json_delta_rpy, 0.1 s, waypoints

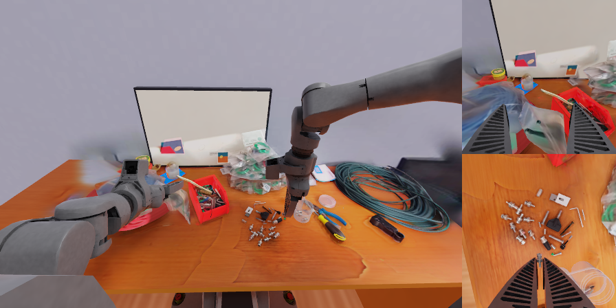R 215 -180 75, 0 0 -100, 99 -15 0, 11. L 252 247 171, 88 -1 -48, 0 -100 1, 119. Base. Camera -240 24 575, 86 -1 -50, -1 -100 1

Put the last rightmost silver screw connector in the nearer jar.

{"right": {"position": {"x": 9.9, "y": -20.1, "z": 20.0}, "grip": 0.05}, "left": {"rotation": {"roll": 0.0, "pitch": 0.3, "yaw": 0.0}}, "base": {"forward": -0.7, "left": 0.0, "turn_left": 0.0}}
